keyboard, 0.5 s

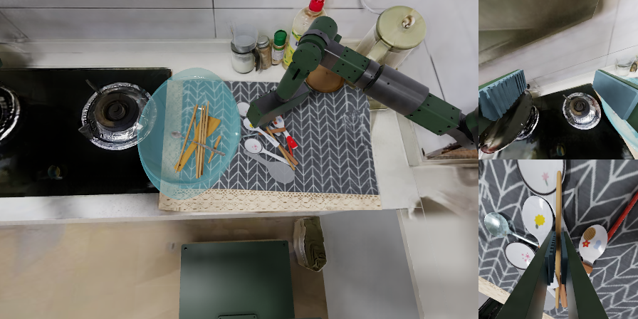R 100 645 312, -13 99 1, 83 11 54, 6. L -366 263 220, -5 36 93, 95 31 -7, 86. Camera 682, 3 96 29, 100 -3 0

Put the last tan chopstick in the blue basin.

R> d9 r14 w6 x6
